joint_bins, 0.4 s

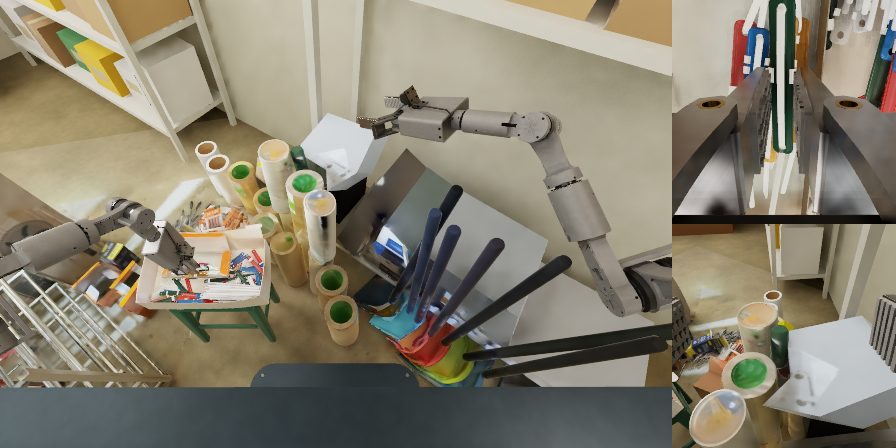R joints -69 86 92 -99 55 53 -31, 666 -84 905, 62 69 -37, 75 -66 1, 81. L joints 58 80 -54 -51 -50 60 63, 488 425 483, 4 -12 -99, -100 -3 -4, 11. Torso joints 17. Base. Camera 64 -1 1357, 56 0 -83, 0 -100 0

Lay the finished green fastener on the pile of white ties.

128 128 128 128 128 128 128 255 134 117 109 118 97 132 153 12 128 128 128 128
